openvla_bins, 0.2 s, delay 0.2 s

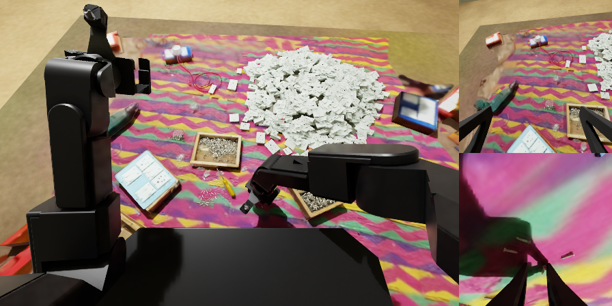R 111 160 755, 0 49 87, -75 -58 33, 21. L -238 -185 456, -9 -45 89, 99 6 13, 99. Base. Camera 751, -1 -49 -87

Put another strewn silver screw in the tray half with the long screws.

128 128 129 128 128 129 0 128 128 128 128 128 128 253 128 128 128
